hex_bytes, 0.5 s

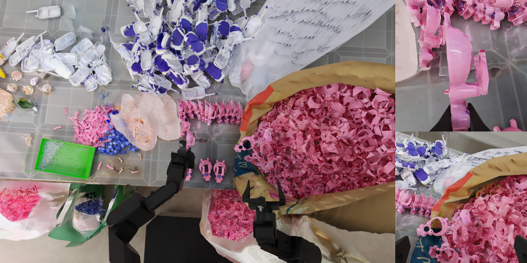R 235 1170 -32, 5 28 96, 96 -28 3, 99. L -43 1435 108, 24 76 61, 97 -17 -18, 13. Camera 1509, 0 99 13, 100 0 0

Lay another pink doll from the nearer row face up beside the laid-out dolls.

80080080080080080002E6B37355F55AC71647FED0
